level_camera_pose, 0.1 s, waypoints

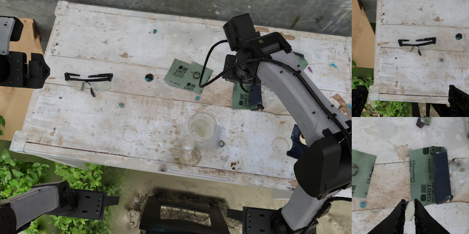R 197 682 348, 13 95 29, 97 -7 -22, 13. L -321 503 267, 4 89 45, 100 0 -9, 94. Camera 806, 1 95 30, 100 -1 0
R549670337513595529597493478013 L420626317504589545600500491094

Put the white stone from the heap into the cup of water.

R533666317494598520595499533010
